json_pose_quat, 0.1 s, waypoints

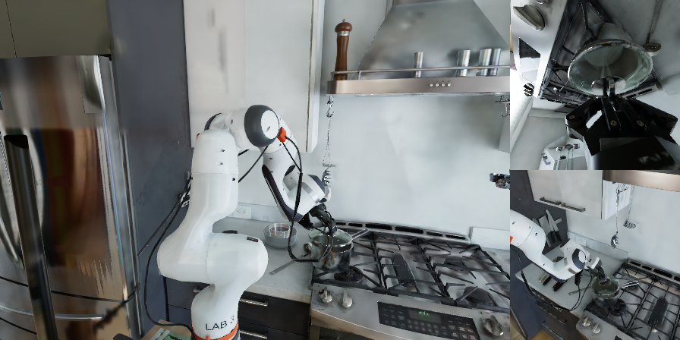R 618 -217 207, 41 -47 -78, 75 66 -1, 13. Camera -510 -303 713, 91 35 -23, 36 -93 0
{"arm": {"position": [0.618, -0.217, 0.207], "rotation": [0.298, 0.386, 0.862, -0.139], "gripper": 0.013}}

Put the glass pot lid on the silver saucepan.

{"arm": {"position": [0.619, -0.223, 0.191], "rotation": [0.303, 0.393, 0.857, -0.141], "gripper": 0.000}}
